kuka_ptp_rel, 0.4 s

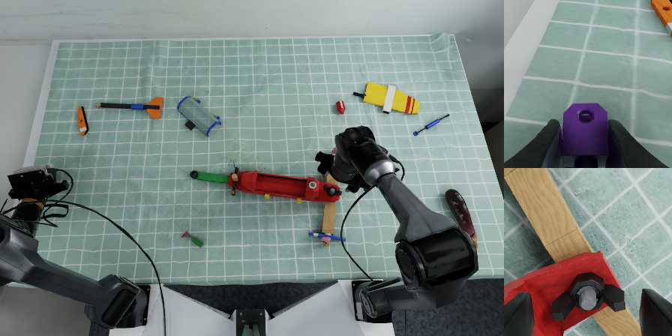R joints 16 95 -65 -5 66 57, 283 -230 101, -2 -8 -100, -61 -79 7, 59. L joints 59 118 -47 62 -48 -25, 343 572 28, 85 15 -51, 17 -99 0, 24. Camera 6 0 928, 36 -1 -93, -2 -100 0

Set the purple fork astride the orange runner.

R: GRIP(59.1)
L: PTP_REL {A1 -6.60, A2 -6.42, A3 0.66, A4 1.64, A5 5.87, A6 2.11}
L: GRIP(10.7)
